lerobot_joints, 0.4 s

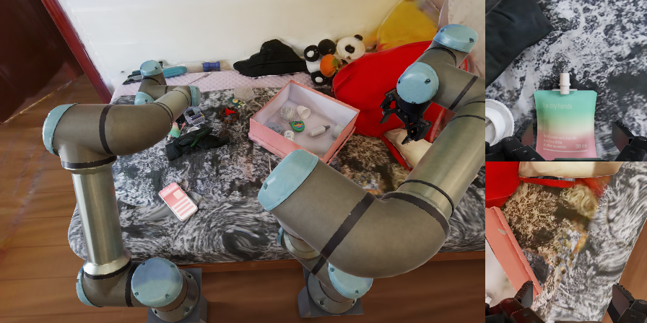R joints 43 -103 102 -89 -90 -158, 368 -446 316, 0 1 -100, -93 -37 0, 88. L joints 85 -52 83 -121 -91 15, 702 328 30, 0 0 -100, 32 95 0, 88. Camera -166 14 980, 57 0 -82, -4 -100 -3
{"right_j1.pos": 43.1, "right_j2.pos": -103.2, "right_j3.pos": 102.4, "right_j4.pos": -89.4, "right_j5.pos": -89.6, "right_j6.pos": -157.9, "right_grip.pos": 100, "left_j1.pos": 85.4, "left_j2.pos": -52.3, "left_j3.pos": 83.2, "left_j4.pos": -121.3, "left_j5.pos": -90.7, "left_j6.pos": 14.8, "left_grip.pos": 100}

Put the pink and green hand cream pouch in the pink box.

{"right_j1.pos": 43.1, "right_j2.pos": -103.2, "right_j3.pos": 102.4, "right_j4.pos": -89.4, "right_j5.pos": -89.6, "right_j6.pos": -157.9, "right_grip.pos": 100, "left_j1.pos": 85.0, "left_j2.pos": -52.8, "left_j3.pos": 83.9, "left_j4.pos": -121.7, "left_j5.pos": -90.7, "left_j6.pos": 14.4, "left_grip.pos": 100}
